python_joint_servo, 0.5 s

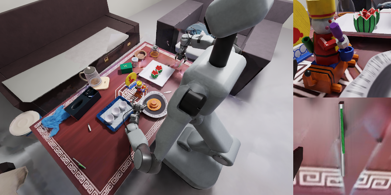R joints -47 23 3 79 -32 6 -71, 401 -577 76, 9 -19 -98, 98 18 5, 97. L joints 62 -43 14 -78 -40 -38 36, 390 99 108, 50 -86 -8, -87 -50 0, 96. Camera -49 535 1035, 36 -43 -83, -76 -65 0
right.servo_j([-0.821, 0.398, 0.050, 1.378, -0.566, 0.108, -1.243])
right.gripper.move(0.097)
left.servo_j([1.082, -0.753, 0.237, -1.365, -0.707, -0.664, 0.628])
left.gripper.move(0.096)

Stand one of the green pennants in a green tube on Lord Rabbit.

right.servo_j([-0.764, 0.407, -0.009, 1.331, -0.609, 0.126, -1.252])
right.gripper.move(0.098)
left.gripper.move(0.097)
